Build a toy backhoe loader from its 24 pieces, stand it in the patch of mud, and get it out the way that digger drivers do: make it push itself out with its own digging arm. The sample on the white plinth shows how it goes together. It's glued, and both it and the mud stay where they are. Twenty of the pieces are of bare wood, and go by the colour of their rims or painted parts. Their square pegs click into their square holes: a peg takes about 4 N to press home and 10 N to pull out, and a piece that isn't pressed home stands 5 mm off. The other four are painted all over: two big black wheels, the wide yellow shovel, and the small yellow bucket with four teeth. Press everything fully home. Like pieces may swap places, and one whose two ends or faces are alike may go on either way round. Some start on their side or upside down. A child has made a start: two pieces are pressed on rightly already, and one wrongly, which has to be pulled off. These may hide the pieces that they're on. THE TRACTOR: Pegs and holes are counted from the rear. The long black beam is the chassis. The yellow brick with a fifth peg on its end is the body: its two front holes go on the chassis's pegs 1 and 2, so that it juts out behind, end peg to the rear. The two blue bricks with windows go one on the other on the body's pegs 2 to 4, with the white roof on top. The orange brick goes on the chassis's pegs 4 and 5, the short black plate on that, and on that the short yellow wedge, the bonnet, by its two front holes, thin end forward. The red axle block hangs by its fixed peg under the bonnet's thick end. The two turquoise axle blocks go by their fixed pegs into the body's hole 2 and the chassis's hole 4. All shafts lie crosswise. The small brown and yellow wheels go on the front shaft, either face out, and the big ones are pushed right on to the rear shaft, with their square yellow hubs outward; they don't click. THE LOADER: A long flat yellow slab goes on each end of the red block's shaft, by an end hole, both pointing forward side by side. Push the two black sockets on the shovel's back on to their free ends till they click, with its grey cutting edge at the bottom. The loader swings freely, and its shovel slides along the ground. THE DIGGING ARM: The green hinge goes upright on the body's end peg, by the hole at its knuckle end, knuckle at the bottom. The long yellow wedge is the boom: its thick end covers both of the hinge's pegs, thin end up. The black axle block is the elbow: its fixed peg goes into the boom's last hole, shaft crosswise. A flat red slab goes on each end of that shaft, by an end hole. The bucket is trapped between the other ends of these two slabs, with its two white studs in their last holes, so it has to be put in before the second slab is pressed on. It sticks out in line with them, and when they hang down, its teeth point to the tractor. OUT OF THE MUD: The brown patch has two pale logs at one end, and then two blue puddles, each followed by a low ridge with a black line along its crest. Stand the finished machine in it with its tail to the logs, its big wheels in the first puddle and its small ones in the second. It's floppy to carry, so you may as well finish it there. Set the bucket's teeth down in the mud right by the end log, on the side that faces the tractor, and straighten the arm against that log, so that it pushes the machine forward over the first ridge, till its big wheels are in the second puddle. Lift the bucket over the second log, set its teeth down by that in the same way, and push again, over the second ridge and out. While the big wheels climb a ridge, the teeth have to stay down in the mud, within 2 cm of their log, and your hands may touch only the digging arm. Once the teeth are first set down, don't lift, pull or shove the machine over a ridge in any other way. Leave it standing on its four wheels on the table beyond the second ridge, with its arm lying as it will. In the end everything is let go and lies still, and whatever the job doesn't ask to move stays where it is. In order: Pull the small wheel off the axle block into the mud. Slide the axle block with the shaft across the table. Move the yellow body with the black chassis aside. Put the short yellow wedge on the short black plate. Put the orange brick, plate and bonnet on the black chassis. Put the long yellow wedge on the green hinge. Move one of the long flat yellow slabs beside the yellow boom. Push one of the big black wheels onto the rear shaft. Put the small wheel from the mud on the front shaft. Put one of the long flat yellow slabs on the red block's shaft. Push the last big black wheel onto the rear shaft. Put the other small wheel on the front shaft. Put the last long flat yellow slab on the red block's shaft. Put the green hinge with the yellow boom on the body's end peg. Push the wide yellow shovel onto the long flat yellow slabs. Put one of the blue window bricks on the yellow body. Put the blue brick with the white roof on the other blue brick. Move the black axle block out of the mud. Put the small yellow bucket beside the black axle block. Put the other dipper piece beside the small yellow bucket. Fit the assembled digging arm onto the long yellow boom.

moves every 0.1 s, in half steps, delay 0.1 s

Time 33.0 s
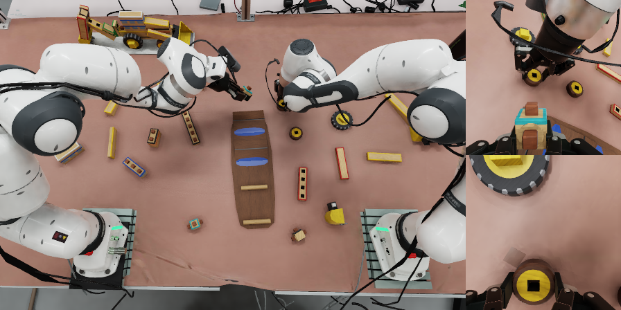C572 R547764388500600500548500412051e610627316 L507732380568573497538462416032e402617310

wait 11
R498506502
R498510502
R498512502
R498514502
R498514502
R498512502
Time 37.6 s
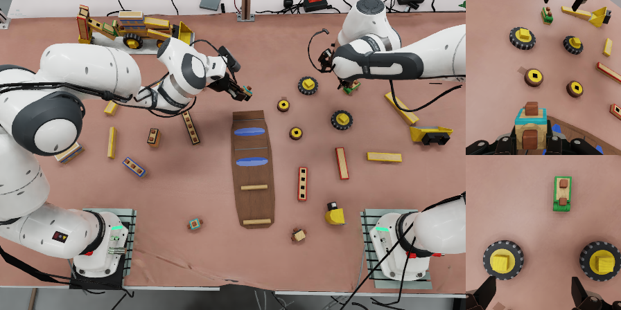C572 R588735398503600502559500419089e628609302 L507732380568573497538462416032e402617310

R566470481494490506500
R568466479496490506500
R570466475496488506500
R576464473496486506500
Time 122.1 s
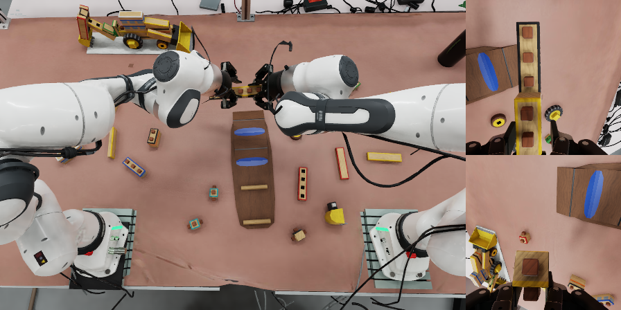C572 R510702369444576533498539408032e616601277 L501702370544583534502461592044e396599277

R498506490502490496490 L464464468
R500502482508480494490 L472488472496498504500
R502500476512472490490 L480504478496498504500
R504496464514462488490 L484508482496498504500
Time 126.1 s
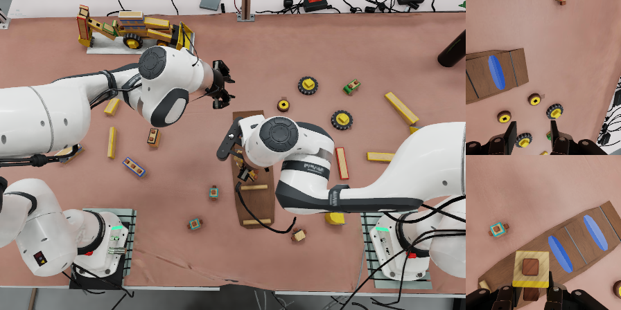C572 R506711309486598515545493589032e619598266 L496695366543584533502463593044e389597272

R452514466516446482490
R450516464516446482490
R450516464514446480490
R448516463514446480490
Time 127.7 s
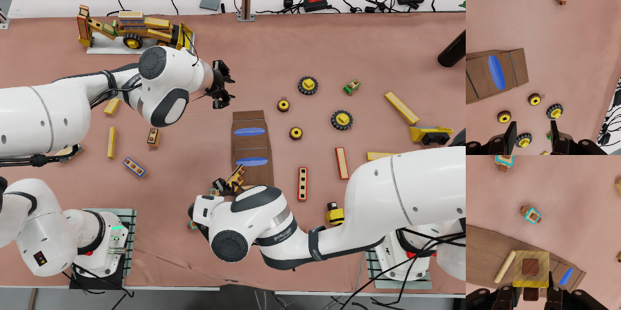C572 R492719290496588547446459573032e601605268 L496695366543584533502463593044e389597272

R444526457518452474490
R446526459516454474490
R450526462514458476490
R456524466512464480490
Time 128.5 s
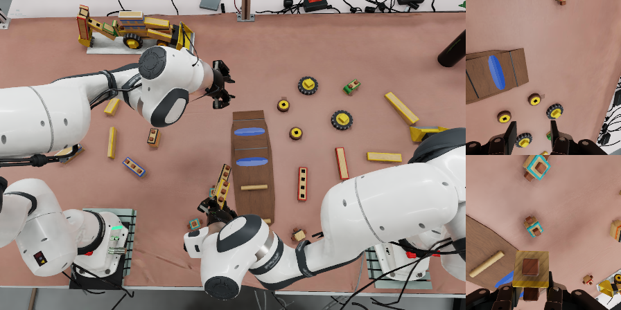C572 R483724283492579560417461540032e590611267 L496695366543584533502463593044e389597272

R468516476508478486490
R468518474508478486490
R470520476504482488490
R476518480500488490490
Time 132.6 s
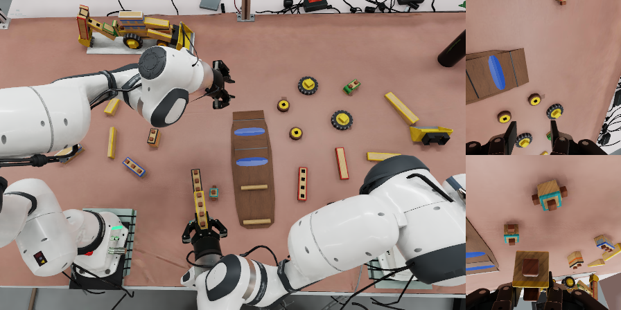C572 R468732273477559577403484483032e576625260 L496696366543584533502463593044e389597272

R452536482520478484490
R460532486516484486490
R464530490514486488490
R468526492512488490490
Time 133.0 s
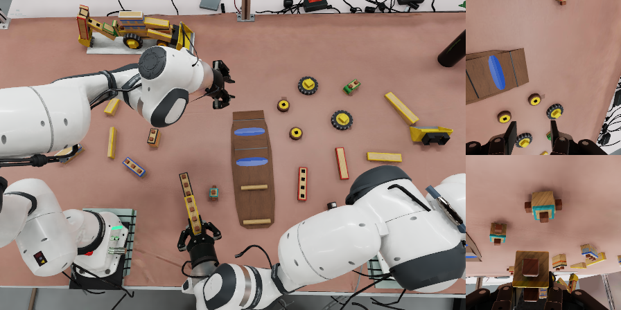C572 R463735270471554579405493471032e572630257 L496696366543584533502463593044e389597272

R474530494510492492490
R478532494508494492490
R480534494508496494490
R482534494506498494490
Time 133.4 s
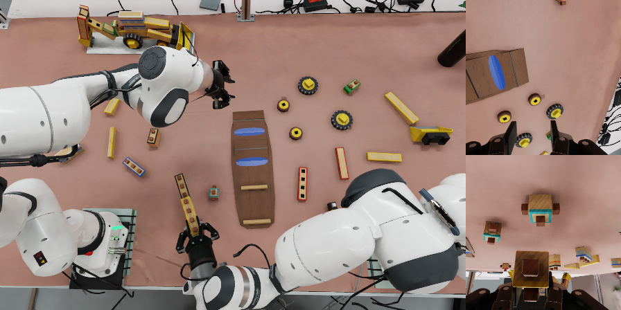C572 R461737269469551580406497465032e570633256 L496695366543584533502463593044e389597272

R484534496504498496490
R486530496
R486524498
R486520498
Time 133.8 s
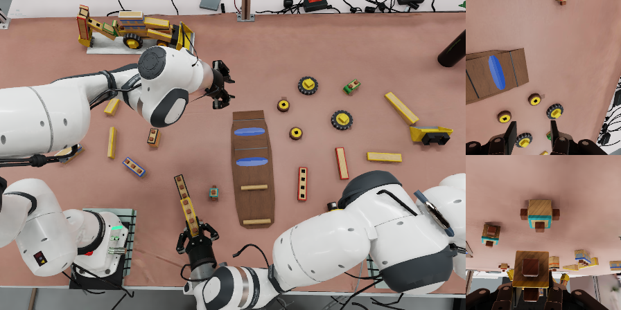C572 R460740269468551580407499464032e569634256 L496695366543584533502463593044e389597272

R486518496
R486518496
R488518496
R490514498
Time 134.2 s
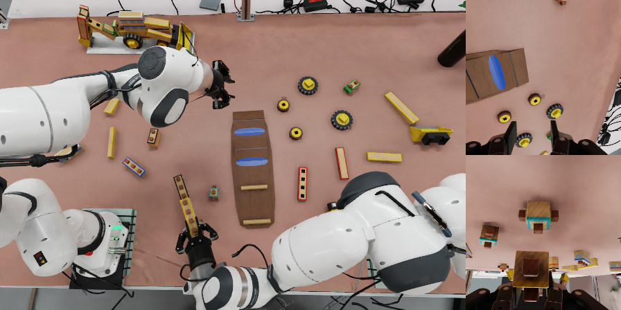C572 R459741269468551580407499464032e568635256 L496695366543584533502463593044e389597272

R494508500
hold
R502496500
R502494500
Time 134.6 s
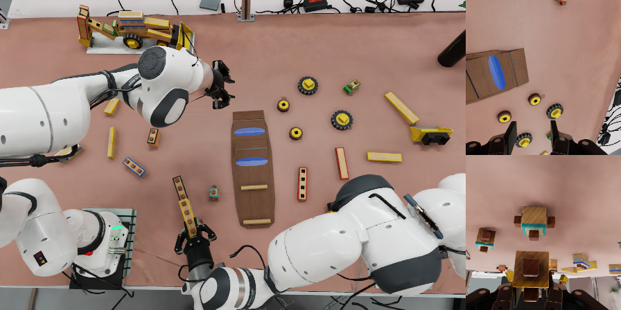C572 R458743269469550581407500464032e567638255 L496695366543584533502463593044e389597272

R504494500
R504496500
R504496500
R504496500
R504496500
R504496500
R504496500
R504496500
R504496500
R506498500
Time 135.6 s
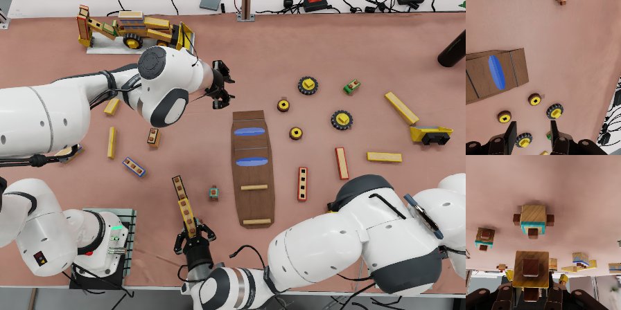C572 R458742269469550581407500464032e567638255 L496695366543584533502463593044e389597272

R506500500
R506502500
R504502500
hold
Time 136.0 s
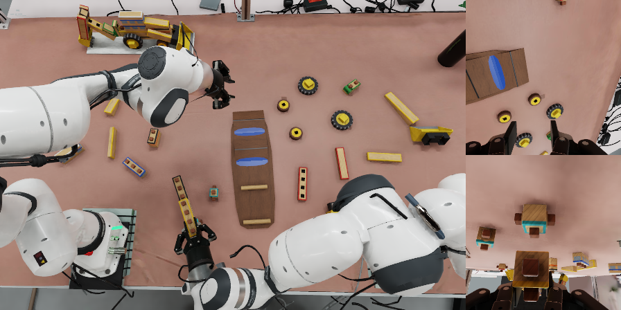C572 R458742269469550581407500464032e567637255 L496695366543584533502463593044e389597272

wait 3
R500510500
R502520500498502500490
R502528500
R500534502496504500490
R498538502
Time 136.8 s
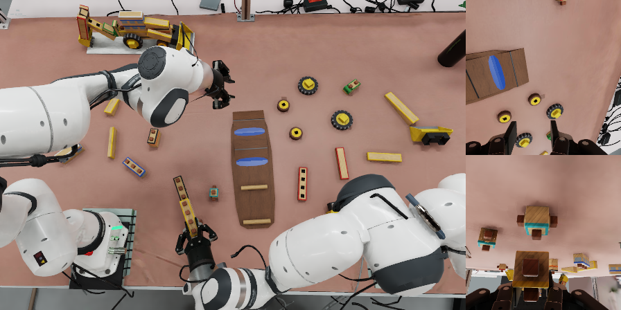C572 R459743269469550581407501463032e567637255 L496695366543584533502463593044e389597272

R496534502
R496534502
R494534502496504502490
R492532502496504502490
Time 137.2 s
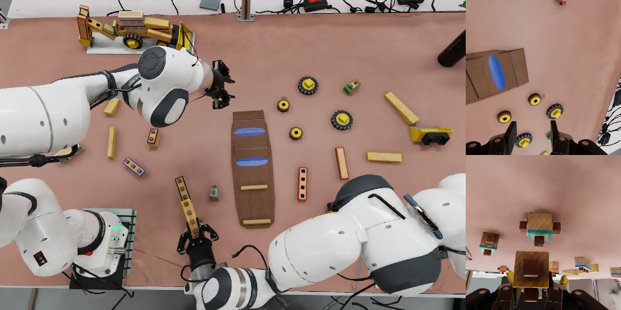C572 R460745269469550581407502464032e567638255 L496695366543584533502463593044e389597272

R490530502496504502490
R490528500496504504490
R488526498496504504490
R488524498496504504490
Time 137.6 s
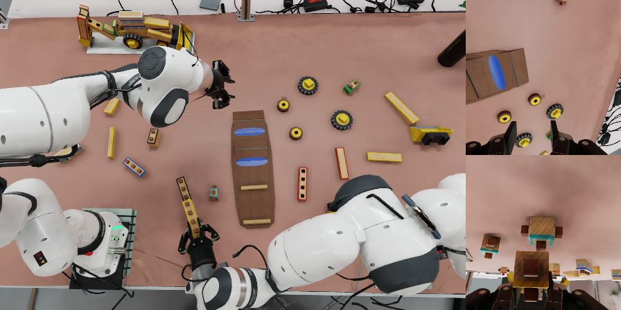C572 R460746269470551581407502464032e567639255 L496695366543584533502463593044e389597272

R488522496496504504490
R488522496
R488522494
R488522494
R488522494
R488522494
R488522494
R488520494
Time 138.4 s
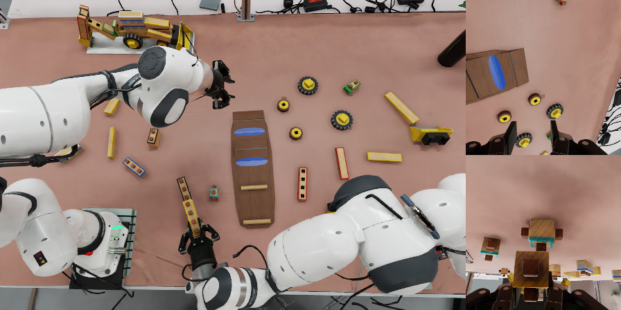C572 R461747269470551581406501465032e566639255 L496695366543584533502463593044e389597272

R488514494
R492508496
R496502498
hold
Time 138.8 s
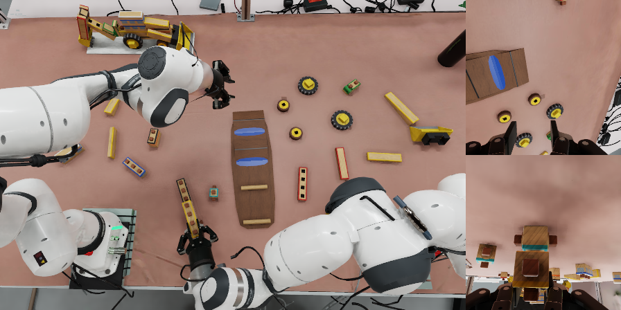C572 R459750268471552580406500466032e565642255 L496695366543584533502463593044e389597272

R502496502
R502496502
R502496502
R502496502
R502496502
R502496502
R502496502
R502496502
R502496502
R502496500
R502496500
R504498500
R504498500
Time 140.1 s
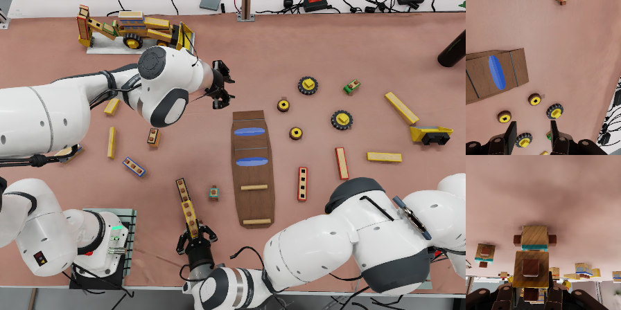C572 R459750268470551581406500466032e565642255 L496695366543584533502463593044e389597272

R504500500
R504502500
R506502500
R504500500
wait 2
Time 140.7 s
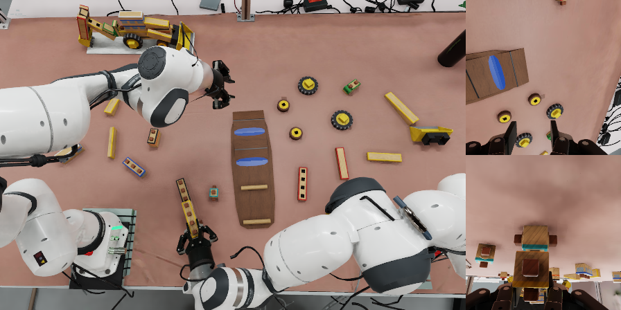C572 R459750268470551580406500466032e565642255 L496695366543584533502463593044e389597272

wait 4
R502502498
hold
hold
R502502498
R500504498
R500504500
R500506500
R500506500
R500506500
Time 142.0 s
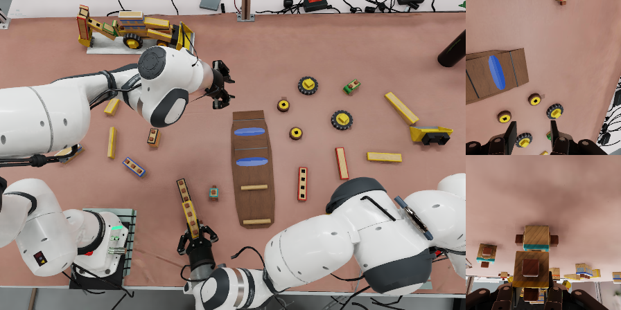C572 R459750268470551580406500465032e565642254 L496695366543584533502463593044e389597272

R500508500
R500508500
R500510500
R500510500
R500512500
R500512500
R500512500
R500512500
R500512500
R500512500
R500512500
R500512500
R500512500
R500506500
R500502500
R498486500
R498470502
R496458502502498500490
R494448504
R494444506
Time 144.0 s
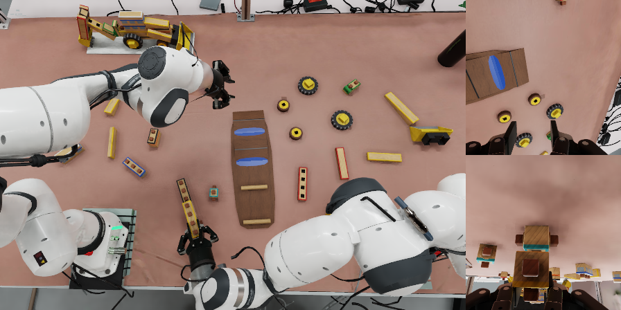C572 R459750268470551581406500466032e565642254 L496695366543584533502463593044e389597272

R494442506504496500490
R496448506
R500456506
R500462506
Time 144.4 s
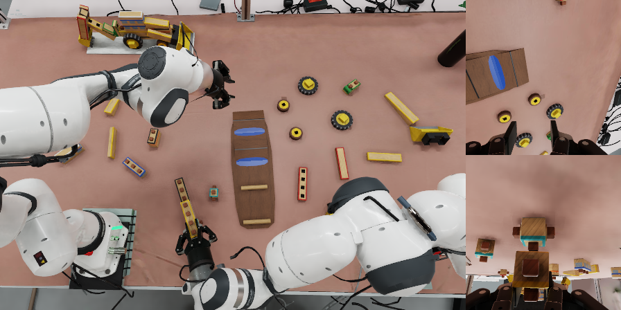C572 R458747268470551581406498466032e566640254 L496695366543584533502463593044e389597272

R500464506
R500464506
R500462506
R500466506
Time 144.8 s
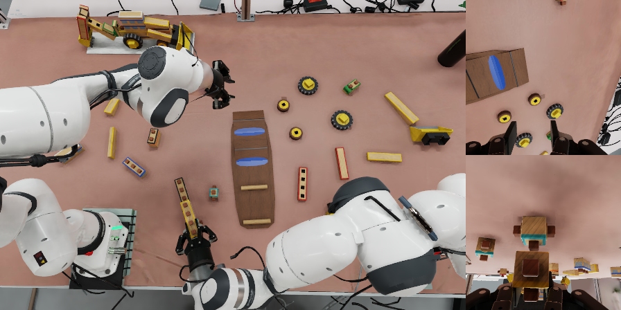C572 R458746268469551581406499465032e566640254 L496695366543584533502463593044e389597272

R502474506
R504486502
R504498500
R502506498
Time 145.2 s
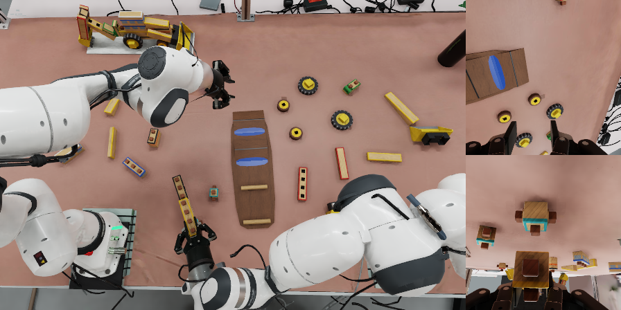C572 R458741269469550581407500464032e568637255 L496695366543584533502463593044e389597272

R500508498
R496504498
R496504500
R496504500
R496504500
R496504500
R494504500
R494504498
R494504498
R494502498
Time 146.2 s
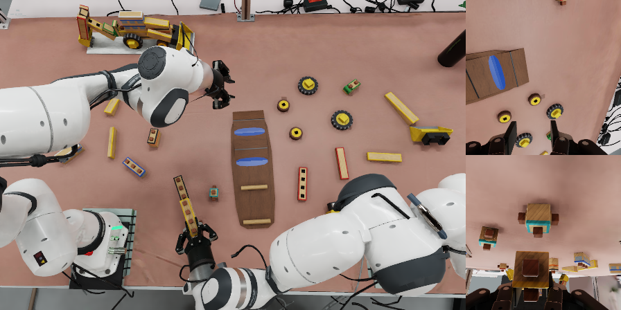C572 R459742269469550581407501464032e568637255 L496695366543584533502463593044e389597272

R494500500
R496500500
hold
hold
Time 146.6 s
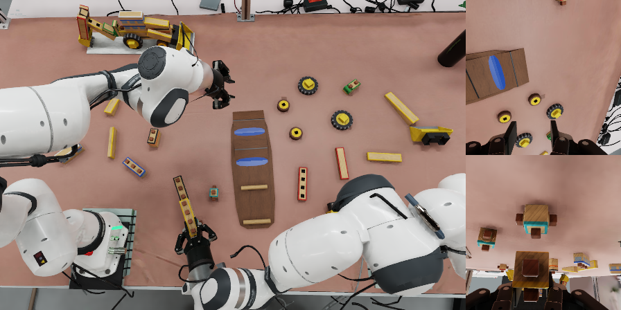C572 R459742269469550581407500464032e567638255 L496695366543584533502463593044e389597272

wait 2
R500508500
R502516498498502500490
R502524498
R500528498498504500490
R500528498
